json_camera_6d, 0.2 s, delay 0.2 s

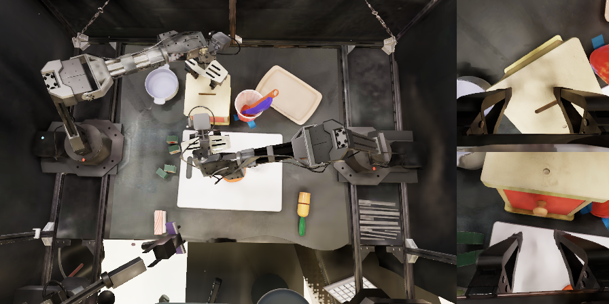R -74 -64 980, -6 -49 87, 99 -14 -1, 45. L -78 -236 964, 0 19 98, 83 55 -11, 58. Camera 1019, -1 -20 -98
{"right": {"position": [-0.074, -0.064, 0.980], "rotation": [-0.127, -0.861, -0.492, 0.990, -0.141, -0.008], "gripper": 0.045}, "left": {"position": [-0.078, -0.236, 0.964], "rotation": [0.563, -0.812, 0.153, 0.827, 0.552, -0.107], "gripper": 0.058}}

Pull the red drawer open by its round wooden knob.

{"right": {"position": [-0.074, -0.083, 0.976], "rotation": [0.030, -0.864, -0.502, 0.999, 0.043, -0.015], "gripper": 0.044}, "left": {"position": [-0.081, -0.235, 0.967], "rotation": [0.552, -0.818, 0.163, 0.834, 0.543, -0.098], "gripper": 0.058}}
